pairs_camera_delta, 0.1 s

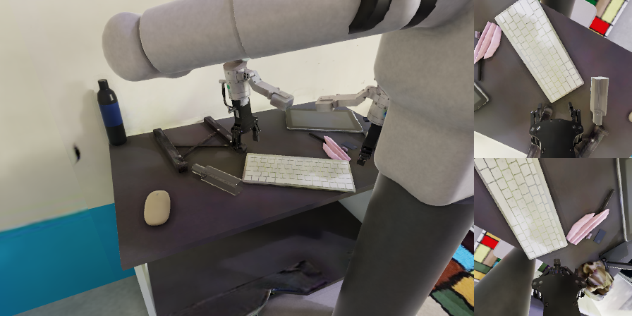R 324 7 755, -2 72 69, 48 -60 64, 0. L 30 -43 811, 16 85 50, -62 49 -62, 70. Camera 472, 0 -84 -55

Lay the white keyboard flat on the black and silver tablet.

R: position x=+0 y=+17 z=+10 rotation rx=-0.3 ry=-0.4 rz=-0.3 | L: position x=-1 y=+19 z=+13 rotation rx=-0.4 ry=+0.1 rz=-0.2
